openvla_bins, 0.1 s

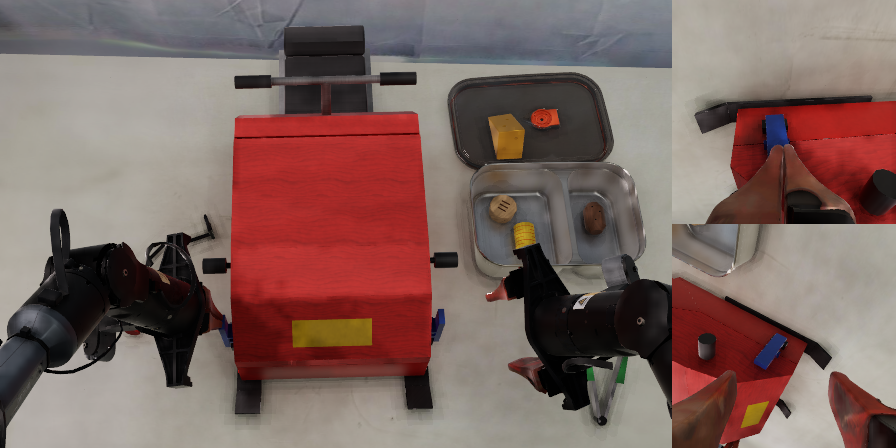R 185 111 858, -38 15 92, 28 96 -4, 69. L -144 111 926, 34 27 90, -6 -95 31, 0. Camera 985, 0 -44 -90

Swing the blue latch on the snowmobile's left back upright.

128 128 128 128 128 128 179 122 128 125 129 129 130 0
